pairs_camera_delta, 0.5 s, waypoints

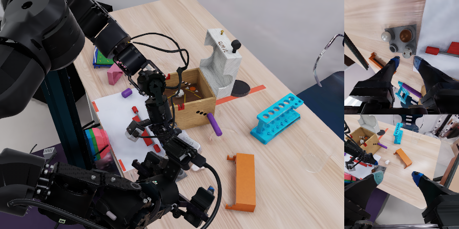R 40 119 646, 53 -5 85, 76 48 -45, 69. L -3 100 922, 25 90 37, -33 -28 90, 33. Camera 771, 0 -69 -73

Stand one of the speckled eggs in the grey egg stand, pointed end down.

R: position x=+0 y=+0 z=+0 rotation rx=-0.1 ry=+0.0 rz=-0.1 grip=+1 | L: position x=-2 y=+0 z=+1 rotation rx=+0.2 ry=-0.2 rz=+0.0 grip=+1
